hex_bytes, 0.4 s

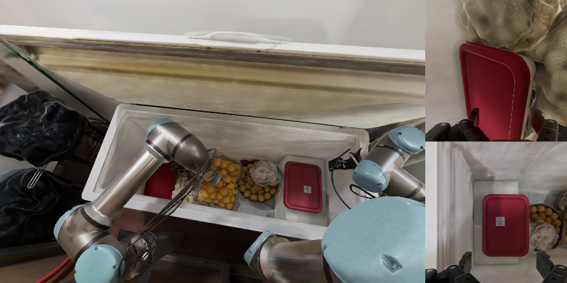R 470 796 178, -2 100 -4, -99 -1 17, 88. L -343 1276 302, -76 61 -21, 63 78 1, 74. Camera 1456, -6 92 38, 100 7 0

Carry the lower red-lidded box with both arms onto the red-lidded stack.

8008008008008008000007FA80980E80080080028E
